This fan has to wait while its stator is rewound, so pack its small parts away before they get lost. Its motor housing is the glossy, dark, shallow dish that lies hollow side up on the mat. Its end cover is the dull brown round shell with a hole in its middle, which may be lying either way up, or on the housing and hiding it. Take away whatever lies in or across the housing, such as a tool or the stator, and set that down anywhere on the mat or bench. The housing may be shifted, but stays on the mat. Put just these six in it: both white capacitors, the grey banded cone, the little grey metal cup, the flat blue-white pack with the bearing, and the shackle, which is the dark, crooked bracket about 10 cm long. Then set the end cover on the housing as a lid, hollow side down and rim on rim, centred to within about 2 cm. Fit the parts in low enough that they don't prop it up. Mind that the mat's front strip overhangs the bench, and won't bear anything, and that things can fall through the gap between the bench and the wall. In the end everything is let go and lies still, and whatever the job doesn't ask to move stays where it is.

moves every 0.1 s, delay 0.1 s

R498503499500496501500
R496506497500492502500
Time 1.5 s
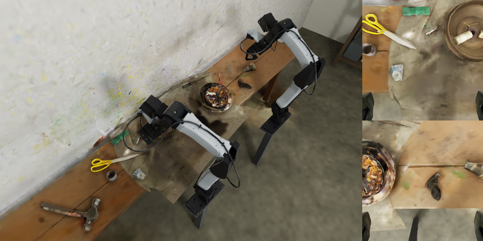C553 R595727529468589532570499572098 L470723402462586534568500574098

R489514493500482505489
R483518489501472509489
R475523484504460515483
R468525482506452520489
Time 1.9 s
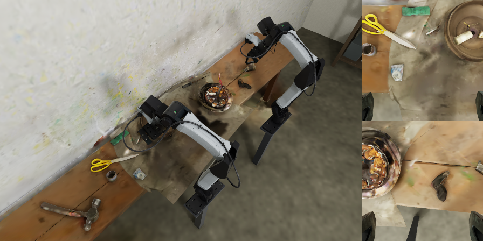C553 R594734527462590524559503581086 L470723402462586534568500574098

R462527480509447525486
R458526479511445529491
R457525478514445533489
R457523478516447536494
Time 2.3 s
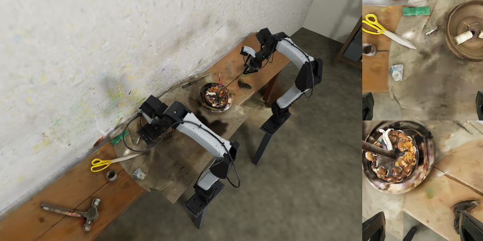C553 R585749520438579498509510599067 L470723402462586534568500574098

R458525479517449540493
R459526479517452542500
R463521481517458543500
R467515482516464542500
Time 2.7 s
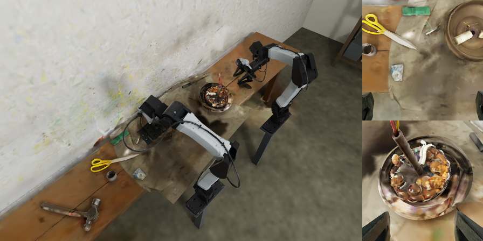C553 R577761515424560475468499595061 L470723402462586534568500574098

R474505485514473536500
R480499487511480529500
R488493491507488520500
R493491492503493513500
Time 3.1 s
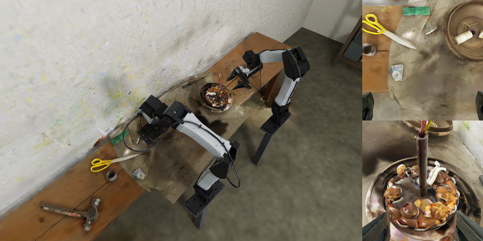C553 R570767512418542461448475582061 L470723402462586534568500574098

R496492492499496508500
R498494492497497506500
R498495492496497505500
R499495492496498504500
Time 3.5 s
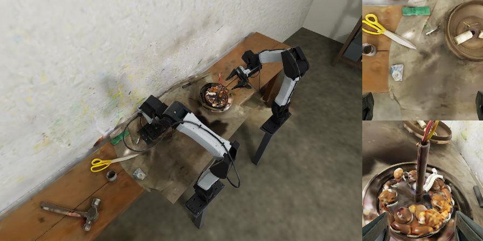C553 R569766512417538460447468579061 L470723402462586534568500574098

R499497493495498502500
R500498494496499501500
R500499497
hold
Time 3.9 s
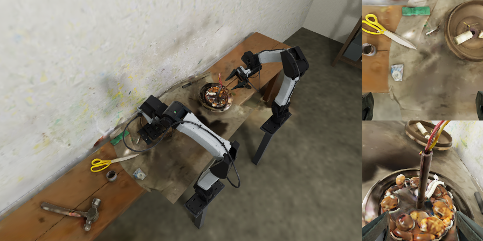C553 R568765510416534457447468579061 L470723402462586534568500574098

hold
hold
hold
R498502499
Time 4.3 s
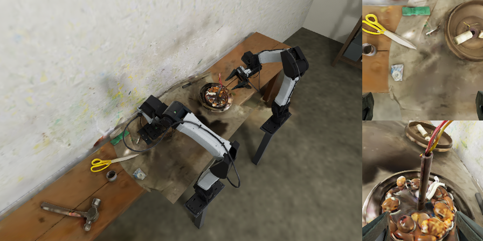C553 R568765510416534457447469579061 L470723402462586534568500574098

R496503499499501499500
R490505496498501498493
R485505496497502497493
R477506494496504497490
R472506494496505497493
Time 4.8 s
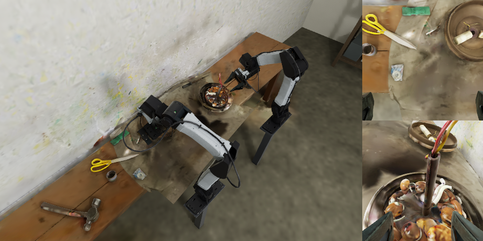C553 R565768506418534454445475580052 L470723402462586534568500574098

R470505496497506497493
R469503501500507498500
R470501505503507500500
R471502504504507501500
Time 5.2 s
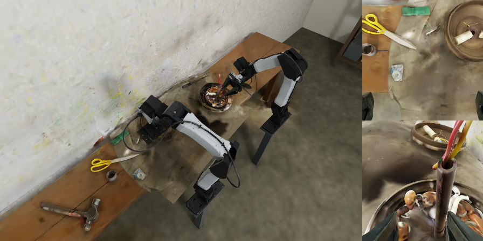C553 R557772500419534452444483581046 L470723402462586534568500574098

R475501505505506501500
R479501507504506501500
R485500510504505501460
R491500511504505501460
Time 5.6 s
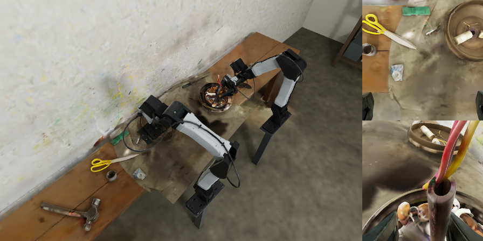C553 R552772499418534453445482582036 L470723402462586534568500574098

R495500509503504500474
R499502503499503498488
R499502503499503498488
R499502503499503498488
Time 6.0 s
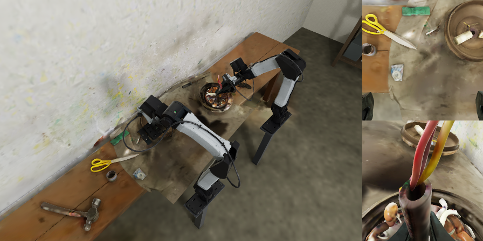C553 R550772501417534456448479583013 L470723402462586534568500574098

R499498502
R500494501
R500489501
R500484501
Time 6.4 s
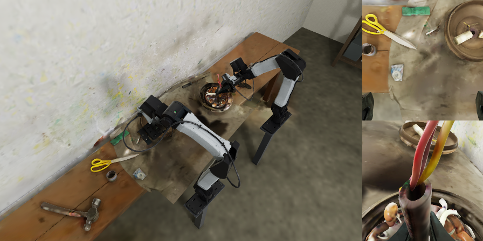C553 R550772501417534456448480583013 L470723402462586534568500574098

R500473501
R500462502
R500451501
R499440499501498505490
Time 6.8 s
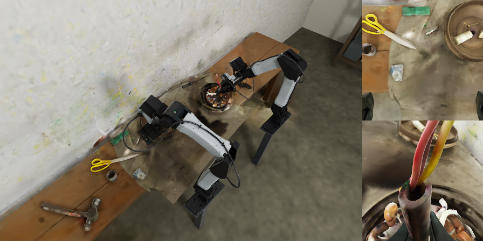C553 R551772502419541459450486585013 L470723402462586534568500574098

R497428499502497509490
R494416499504495514490
R491410499506494519490
R488404498507492524490
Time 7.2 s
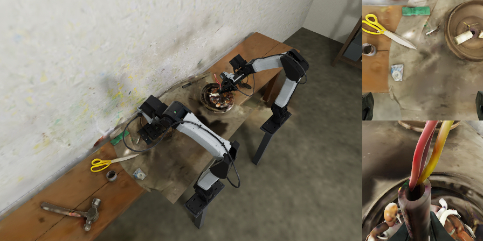C553 R553772502424551460453497588013 L470723402462586534568500574098

R486407497508491527490
R483410500510491530490
R480411503512491532490
R479410504513491534490
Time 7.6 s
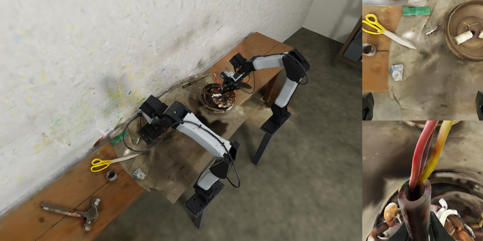C553 R556770500427554458453505588013 L470723402462586534568500574098

R479411504513491534490
R479411504513491534490
R479413503513491533490
R481421501511491531490
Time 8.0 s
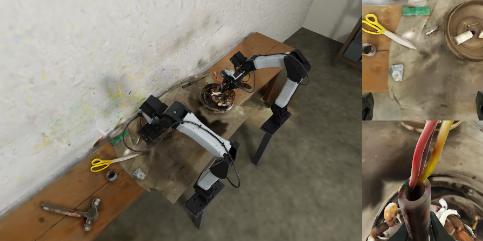C553 R554766501425553460453500588013 L470723402462586534568500574098

R485435497507491527490
R488452494503491522490
R491467493500491517490
R494478493499492512490
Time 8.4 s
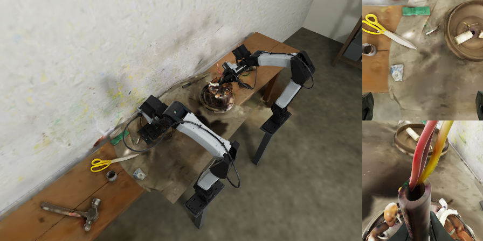C553 R551753503419544462452485586013 L470723402462586534568500574098

R495483495499494510490
R495486496500495508490
R496489498500496507490
R497492498500497505490
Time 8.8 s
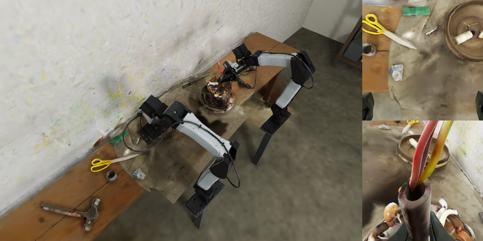C553 R550750502417539459450483585013 L470723402462586534568500574098

R499495498499497503490
R500497497499498502490
R500498496498498502490
R501499496498498501490
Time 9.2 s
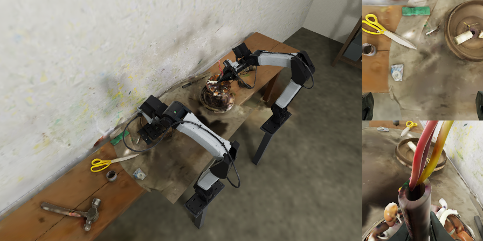C553 R550748502417537459450480584013 L470723402462586534568500574098

R501500496498498501490
R501500496498498501490
R501500496498498501490
R501500496498498501490
R501500496498498501490
R501500496498498501490
R501500496498498501490
R502500500 L500505505499503500500
R503500504498500501490 L499510510499507500500
R506500516498502501490 L498526524497517499490
R509501527498505501490 L496537536496525499490
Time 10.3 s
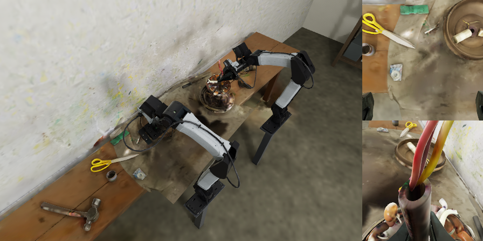C553 R550748503416537460451480585013 L470725403464587534570501572096

R512501541498508500490 L494551553495536499484
R514500550498509500490 L492558563495543499489
R514497554499510501490 L491561568496547500484
R515495553499509502490 L491561569497549500489
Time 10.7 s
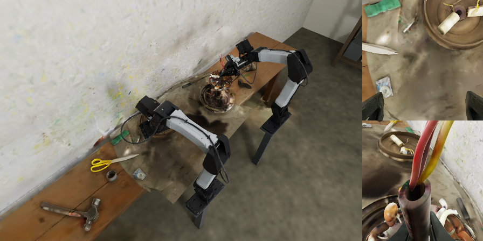C553 R554750518412537470461481590013 L469743416481592535589501545076

R515495549498509502490 L493560569498550500484
R515496547497508502490 L495560569498551500489
R515497546496508502490 L495554559500544501489
R515496547495508502490 L496549549502537501494
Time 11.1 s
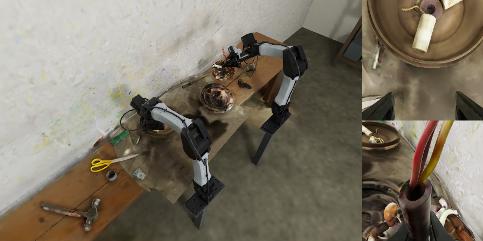C553 R559750538409537484475479595013 L467766436503595530600498499057

R515495548496508502490 L498534530504524501500
R515494548496509502490 L499523520505515501500
R515495547496509502490 L500509512505509501500
R514496547495510502490 L503505508504506499500
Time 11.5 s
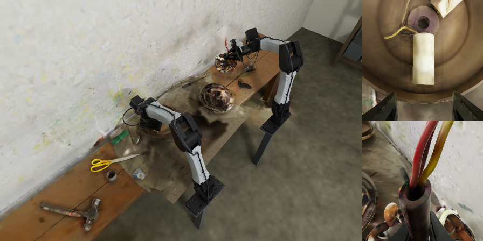C553 R565751558407537497489480597013 L465777444507595529597500476053

R511506540496508502490 L506505505502504497500
R508514534497507502490 L507506504501503496500
R505523520497505502490 L507506503501502496500
R502528511497503501490 L507506503501502496500
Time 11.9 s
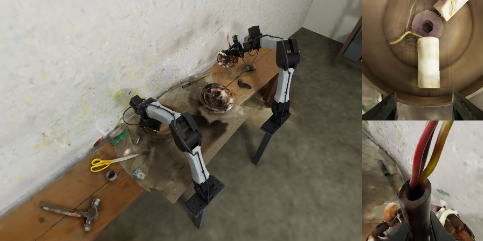C553 R569757571407536505498482598013 L465777445507595531597501474053

R500531503 L507506502501502496500
R499536497 L506505501500502497500
R500538494 L503503500
R500539493497500500490 L502501500
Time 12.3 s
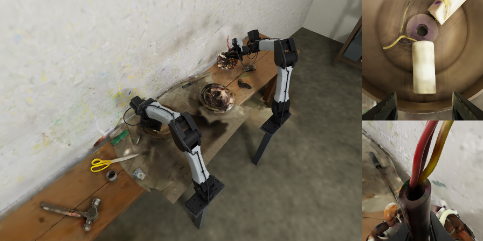C553 R569764573407535506499481598013 L466779446510594531596499472053

R500531494
R499523495
R499517496
R499515495
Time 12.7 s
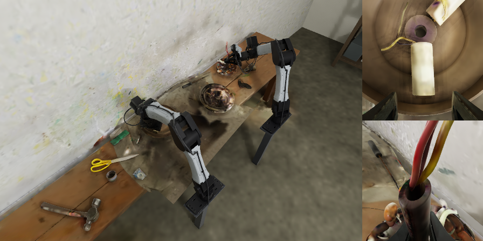C553 R569774572407536506499483598013 L467779446511594531596499472053

R499516494
R500518492
R500516491496500500490
R500514491496500500490
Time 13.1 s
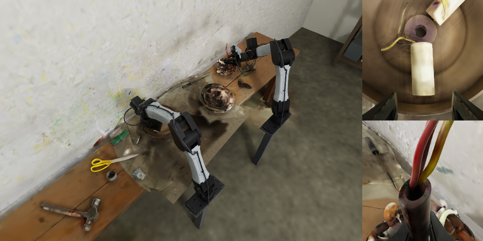C553 R569775573406534507499479598013 L467779446511594531596498472053

R500514491495500499533
R501514490494500499533
R502519490492502496525
R507542492485508488500
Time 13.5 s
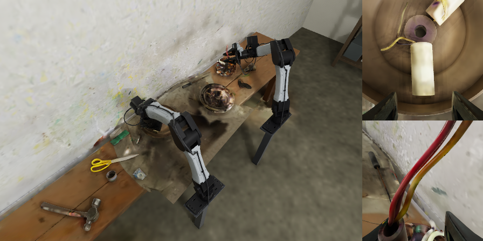C553 R567766573402522502494467594044 L467779446511594531596498472053

R510557495480511484500
R510561496478512482500
R510560497479513482500
R513556499480513483500
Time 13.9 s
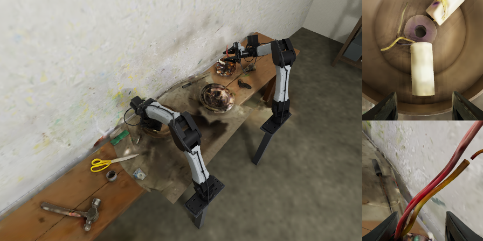C553 R567764571402520499493466594044 L467779446511594531596498472053

R515547501483512484500
R522534502486510486500
R529522503489509488500
R538515503490508488500
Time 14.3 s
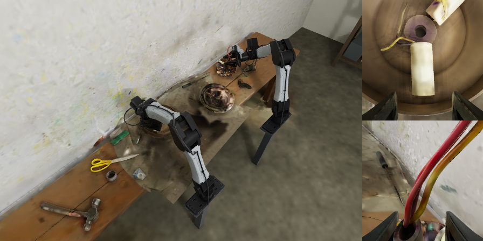C553 R568771569403525501494474596044 L467779446511594531596498472053

R543507501491507489500
R538500499493505491500
R533495496494504492500
R523496493494503492500
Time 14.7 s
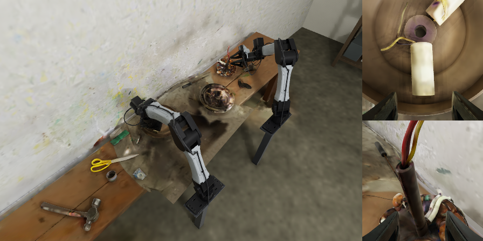C553 R580772572404528504498477597044 L467779446511594531596498472053

R517497493494502493500
R511500493494502493500
R509502495494503493500
R508503496494503492500
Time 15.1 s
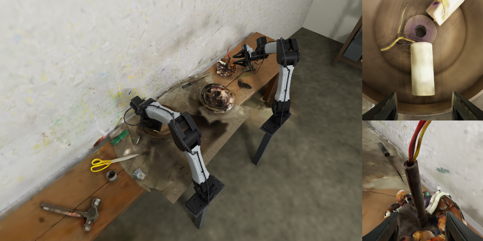C553 R583770571404528504497477597044 L467779446511594531596498472053

R508503497494504492500
R508502497494504492500
R508502498494504492500
R508503499494504493500
